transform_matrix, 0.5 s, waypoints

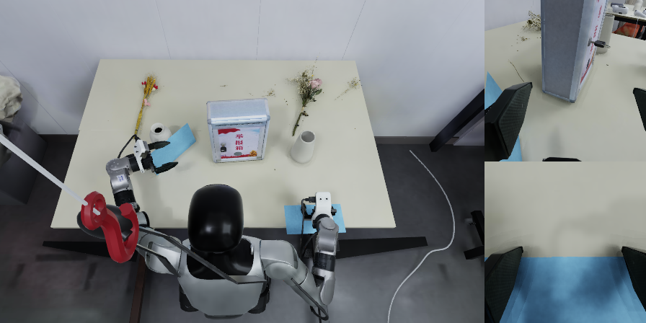R 226 -310 10, 75 0 -66, 1 -100 1, 75. L 351 183 158, 41 -91 -10, -91 -42 6, 82. Camera -137 -42 1019, 47 -1 -88, 0 -100 1
right matrix: 0.657 0.011 0.754 0.226 0.013 -1.000 0.003 -0.310 0.754 0.008 -0.657 0.010; gripper: 0.075
left matrix: 0.096 -0.907 0.410 0.351 -0.071 -0.417 -0.906 0.183 0.993 0.058 -0.105 0.158; gripper: 0.082

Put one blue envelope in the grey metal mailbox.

right matrix: 0.673 0.041 0.739 0.218 0.024 -0.999 0.034 -0.308 0.740 -0.005 -0.673 0.030
